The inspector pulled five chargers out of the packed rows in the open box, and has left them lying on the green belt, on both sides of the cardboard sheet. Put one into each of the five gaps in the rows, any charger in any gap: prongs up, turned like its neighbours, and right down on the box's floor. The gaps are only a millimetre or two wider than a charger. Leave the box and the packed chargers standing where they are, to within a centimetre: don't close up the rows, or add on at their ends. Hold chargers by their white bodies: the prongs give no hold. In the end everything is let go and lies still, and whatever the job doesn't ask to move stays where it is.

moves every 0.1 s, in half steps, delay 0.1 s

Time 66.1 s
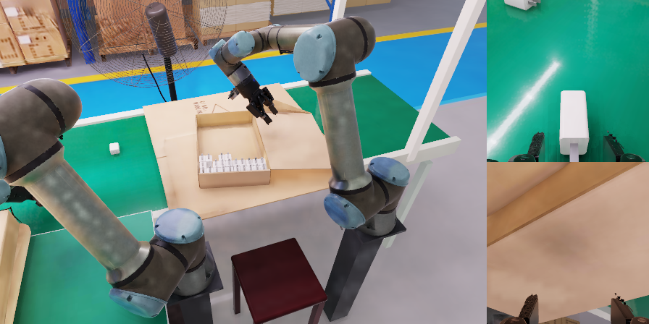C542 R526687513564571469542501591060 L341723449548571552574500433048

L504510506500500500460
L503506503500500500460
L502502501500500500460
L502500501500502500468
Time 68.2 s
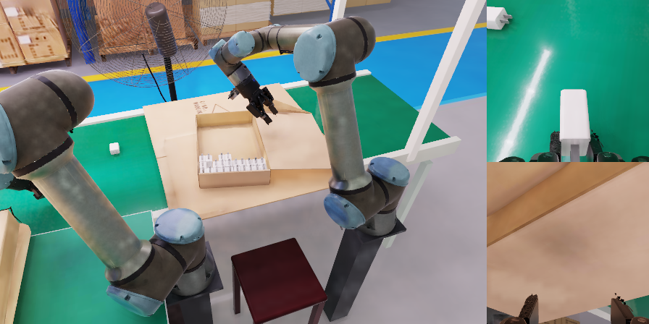C542 R526687513564571469542501591060 L344715452543579544554517417022

L566490550490528513490
L585488557488532514490
L600484563487540521490
L611482566487544523490
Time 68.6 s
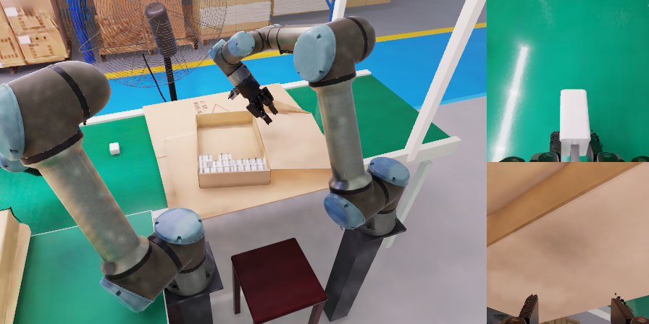C542 R526687513564571469542501591060 L355713460543584532538515409022

L619480563487548527490
L629478560488552530490
L633476555489554534490
L637472550492558536490
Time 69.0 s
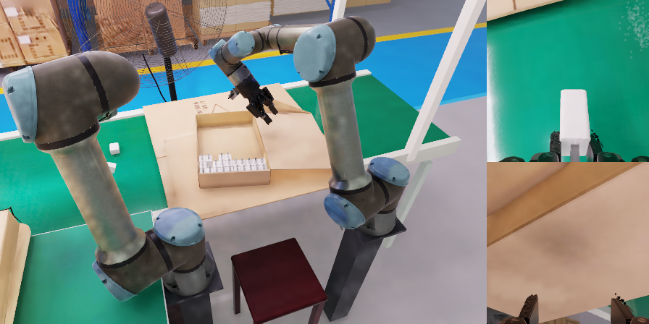C542 R526687513564571469542501591060 L377710471535593513507511401022

L638470542495558539490
L637468533499560540490
L637468529501562541490
L630466524505562543490
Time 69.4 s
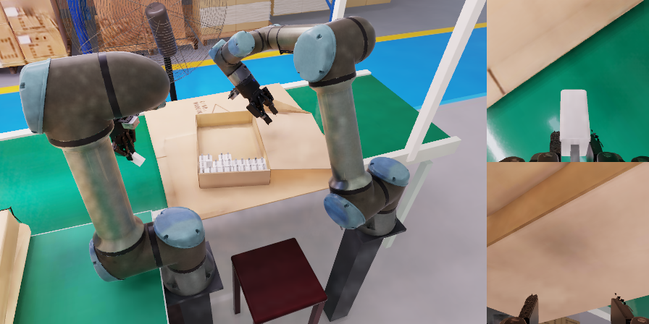C542 R526687513564571469542501591060 L402704478513599501469505405022

L627464521507562542490
L621462514512560541490
L618460512515560538490
L613460508520560536490
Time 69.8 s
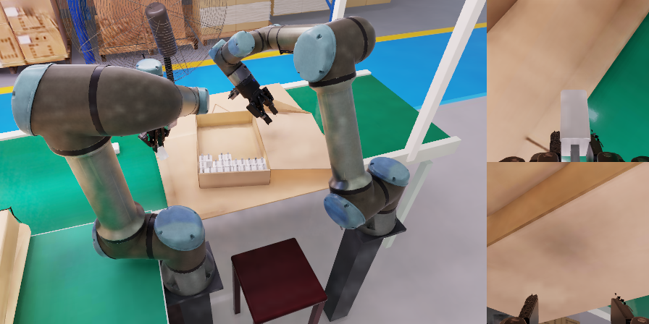C542 R526687513564571469542501591060 L427697482485599507432495427022

L608458509523558535490
L603460507524554531490
L599460505526550527490
L594462503527548524490
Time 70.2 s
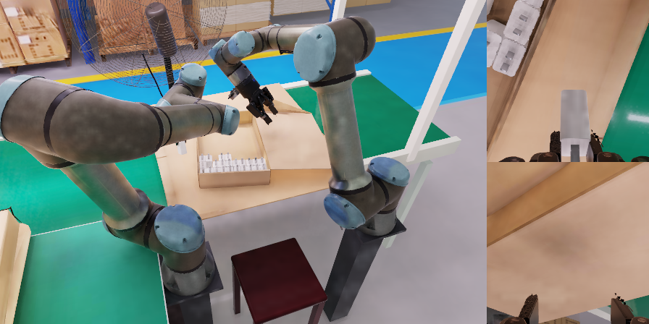C542 R526687513564571469542501591060 L444691483473593526414489450022

L590462501528546522490
L584464501527542519490
L578468499525538514490
L570470498523534511490
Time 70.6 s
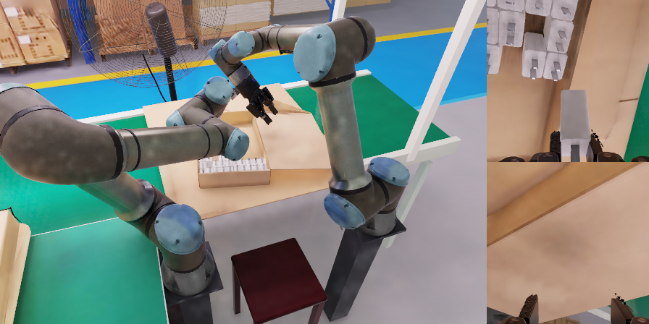C542 R526687513564571469542501591060 L460684483472583549405483473022

L562474497520530508490
L551478497519524507490
L542484497515520506490
L529488497511514504490
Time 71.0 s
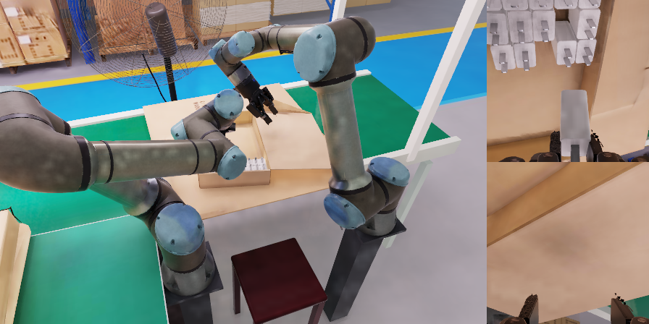C542 R526687513564571469542501591060 L471680483478574563403480488022

L518492498506508502490
L507496499
hold
hold
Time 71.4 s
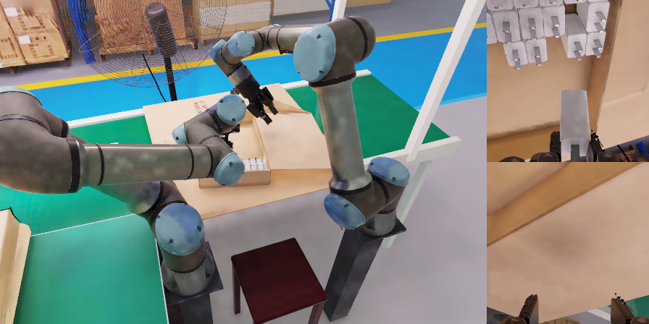C542 R526687513564571469542501591060 L474678483480572567402479492022

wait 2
L500512500
L500524500
L500534500
L500534500
L501532498
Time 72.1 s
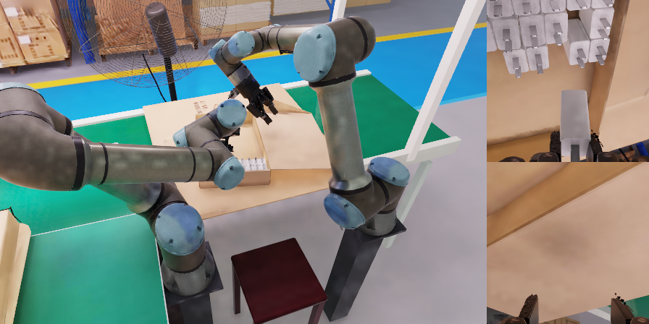C542 R526687513564571469542501591060 L474682483480572567402479492022

L501532498
L501528498
L500528500
L500524500
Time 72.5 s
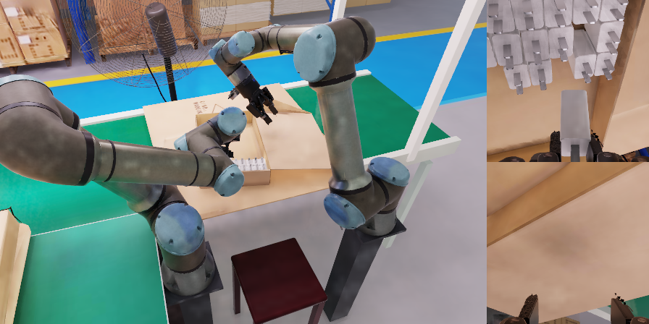C542 R526687513564571469542501591060 L474687482480572567402479492022

L500522500
L498520499
L498518499
L500516500
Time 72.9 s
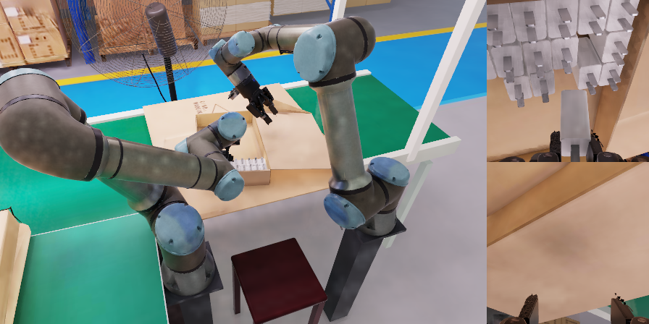C542 R526687513564571469542501591060 L474691482480572567402479492022

L500514500
L500512500
L498512499
L500508500
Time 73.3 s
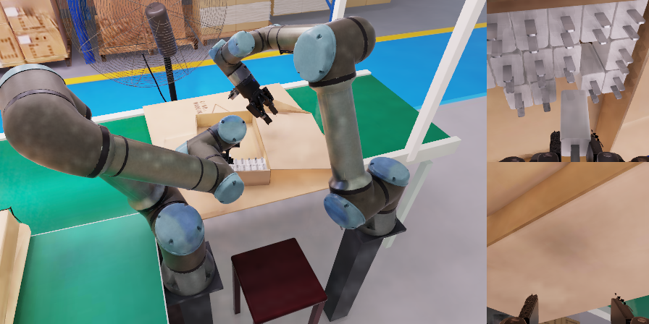C542 R526687513564571469542501591060 L474694482480572567402479492022

L500508500
L500508500
L500510500
L500508500
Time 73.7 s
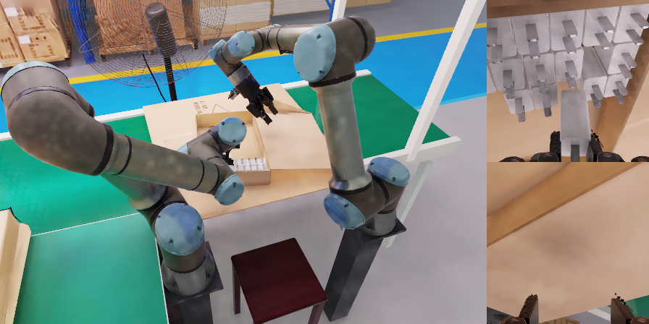C542 R526687513564571469542501591060 L474695482480572567402479492022

L500506500
L501506498
L501506498
L503504499
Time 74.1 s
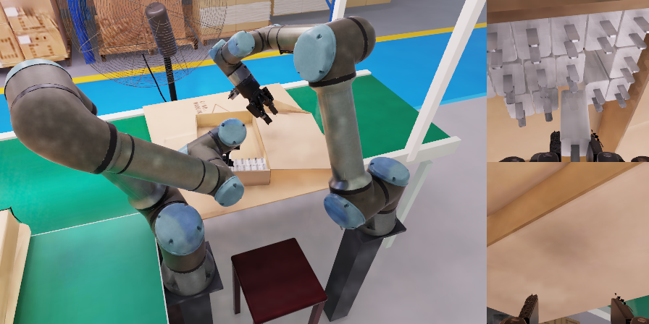C542 R526687513564571469542501591060 L474696482480572567402479492022

L502502501
L502502501
L502502501
L502504501
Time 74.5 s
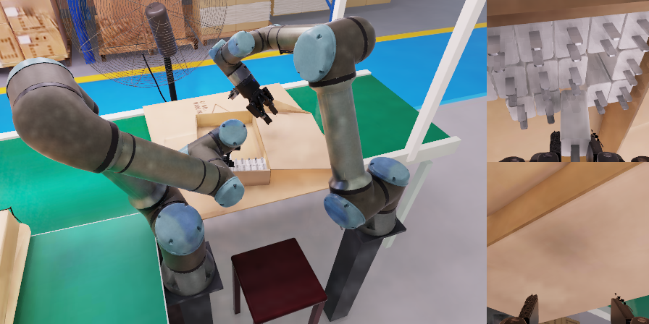C542 R526687513564571469542501591060 L474697482480572567402479492022

L500506500501500496490
L498506499
L496506499500500494490
L496506499
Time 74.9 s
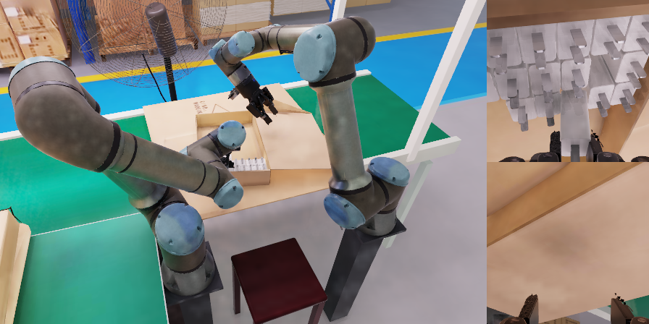C542 R526687513564571469542501591060 L475697482481571567402481492022

L496506499500500494490
L496504499
L496504499
hold
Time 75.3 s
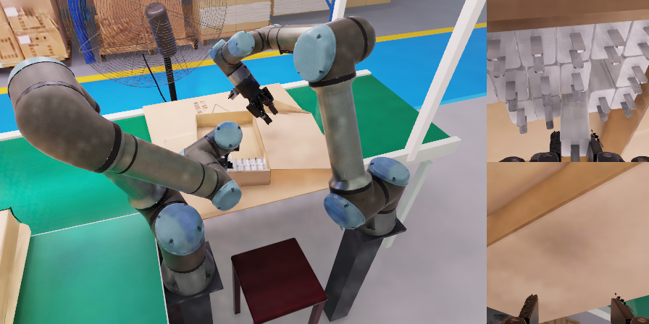C542 R526687513564571469542501591060 L474698482483572568402484492022

hold
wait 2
L496506499498500488490
L492510499496500477490
L491516501495500474490
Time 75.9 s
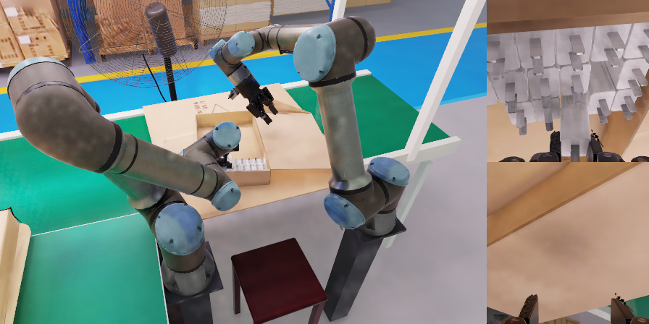C542 R526687513564571469542501591060 L474699482486573567401488492022

L493516501495500481490
L496516500496498488490
L496510499499498493514
L498506499
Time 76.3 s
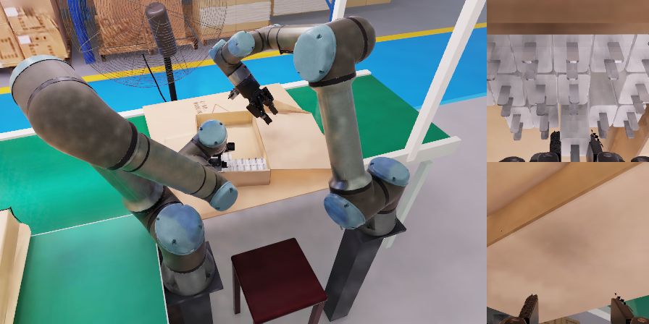C542 R526687513564571469542501591060 L472701482494576565400499492022

hold
L500498500500500500496
L500488500500500500489
L500478500500500500489
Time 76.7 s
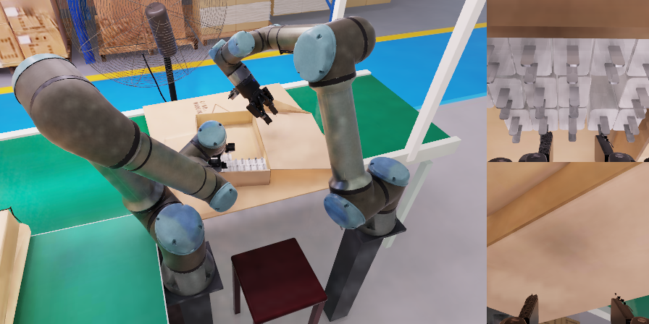C542 R526687513564571469542501591060 L472701482495576565400500492030

L501468503500500500534
L501466503500500500534
L501478503500500500533
L500490500500500500521
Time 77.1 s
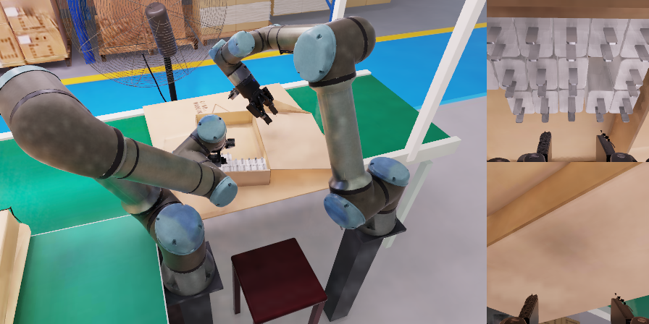C542 R526687513564571469542501591060 L472696482495576565400500492050

L500500500500500500508
hold
hold
hold
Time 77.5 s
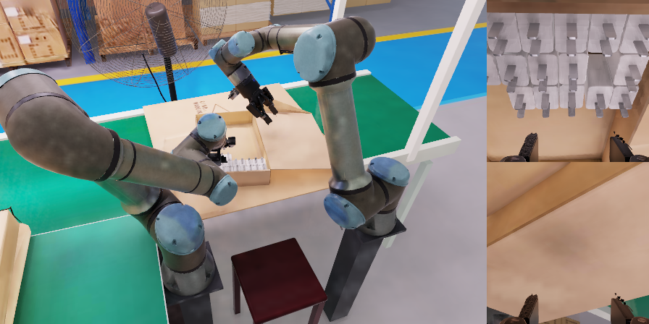C542 R526687513564571469542501591060 L472696482495576565400500492058

hold
L497498501499498497500
L491496505499490493500
L480490512500478485500
L469484518501466475500
L458476524503456467500
L450470529503446460500
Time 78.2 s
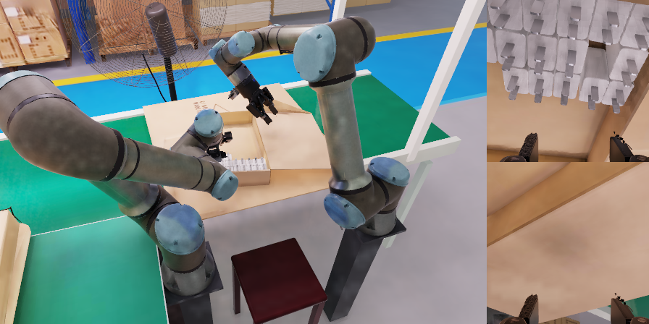C542 R526687513564571469542501591060 L468694484493576564403511477058

L439466534503438454500
L428462536505432450500
L417458536506426447500
L411454535509424445500
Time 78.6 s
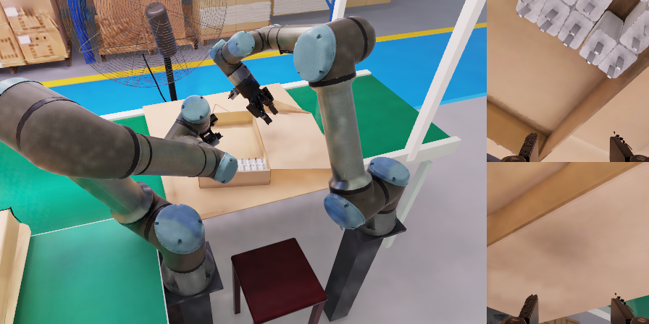C542 R526687513564571469542501591060 L457688490491577563426537444058

L401452534511422444500
L395450531513422445500
L392448528516422444500
L392448522517426447500
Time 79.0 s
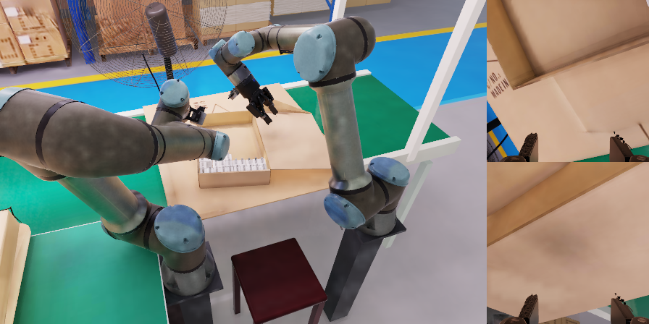C542 R526687513564571469542501591060 L439679496487576563477560423058

L393450515518430449500
L397452511516436455500
L405456507516442459500
L415462503514450465500
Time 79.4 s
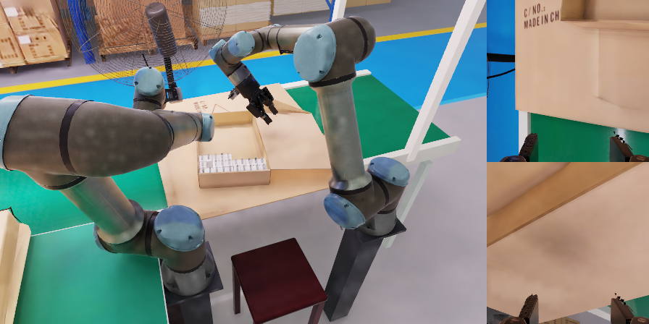C542 R526687513564571469542501591060 L418669499482574565534566433058

L429468500514460471500
L447474498511470478500
L467484497507482488500
L485492500502492494500
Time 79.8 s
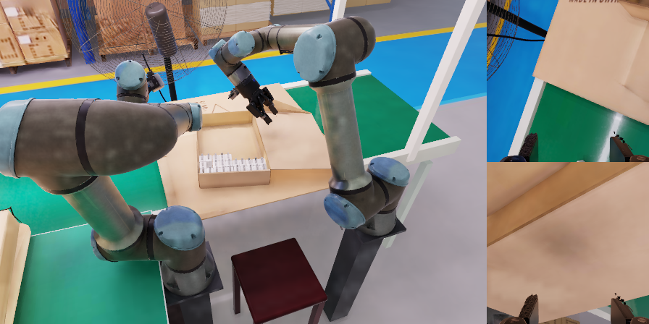C542 R526687513564571469542501591060 L408665499479573566555564446058

L496498500
hold
hold
hold
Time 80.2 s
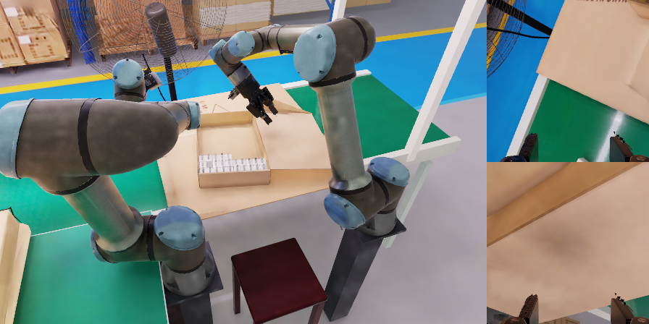C542 R526687513564571469542501591060 L407664499479573566557564448058

L497506501501496498500
L486520509502488490500
L467544517503474477500
L449568525503460465500
L436588526505450455500
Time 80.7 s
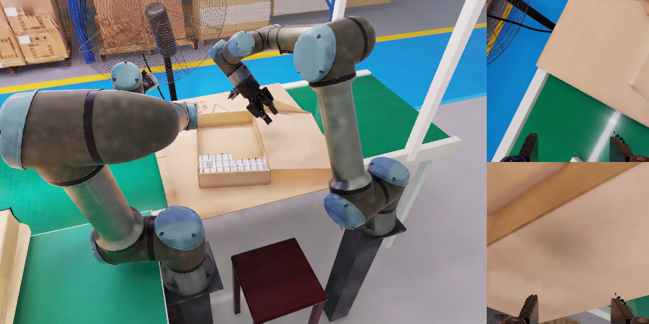C542 R526687513564571469542501591060 L403671501479574564570557457058

L423606525505442450500
L413620517506436447500
L410628509506434447500
L413628497508434447500
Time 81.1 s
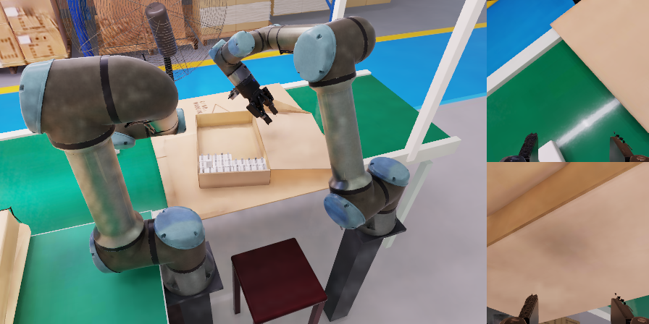C542 R526687513564571469542501591060 L390688504480578559593534486058

L420622490506440453500
L431608485506448459500
L446586485504460469500
L466554489504474480500
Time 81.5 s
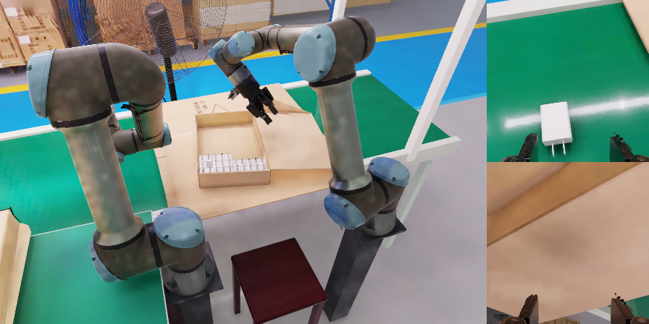C542 R526687513564571469542501591060 L375711502483582555597504525058

L485524494502488490500
L496506499
hold
hold
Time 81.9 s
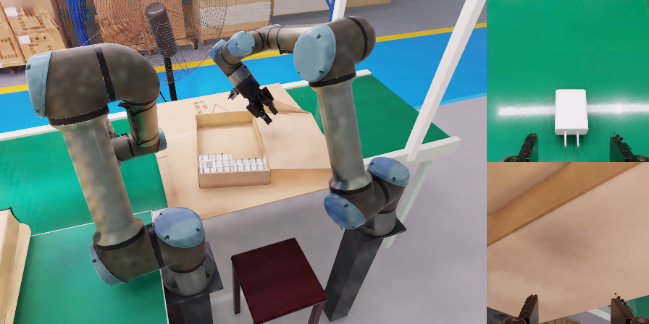C542 R526687513564571469542501591060 L373714502483582555595500530058

hold
L497510507
L497520514
L494528519
L495528517499498502500
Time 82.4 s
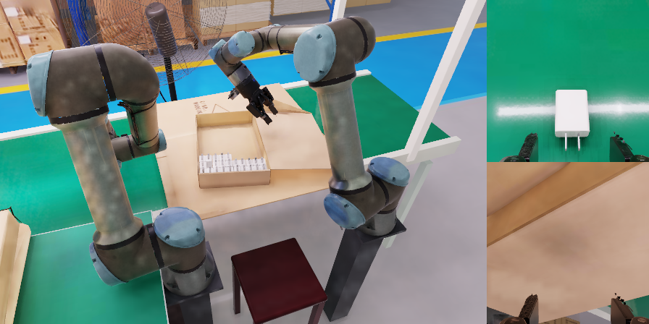C542 R526687513564571469542501591060 L373717503483582555595500530058

L497522514
L497522514
L496522516
L494528519
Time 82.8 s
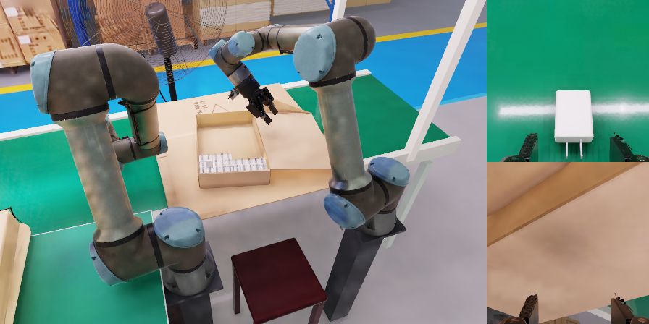C542 R526687513564571469542501591060 L372721506482582554595500531058

L499522514
L497518512
L500508506500500500460
L500506506500500500460
